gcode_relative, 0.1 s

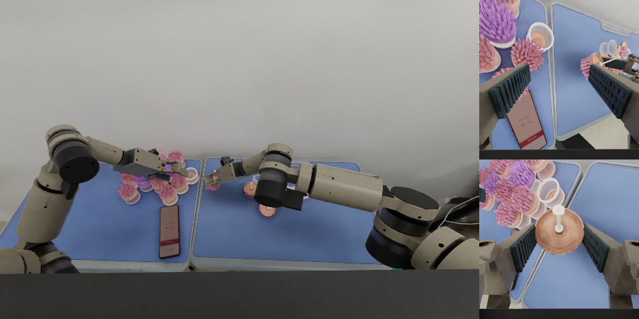R 461 79 96, 28 53 -80, 42 -82 -40, 49. L 460 188 131, 27 -47 -84, -8 -88 47, 65. Base. Head 0 53. Camera 78 0 721, 60 -1 -80, -1 -100 0

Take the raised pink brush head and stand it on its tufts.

T1 G91 G1 X-0.8 Y1.5 Z-5.1 A-1.3 B-2.6 C2.9 S34.8
T2 G91 G1 X-1.0 Y3.6 Z-1.9 A2.2 B-0.3 C0.3 S64.8
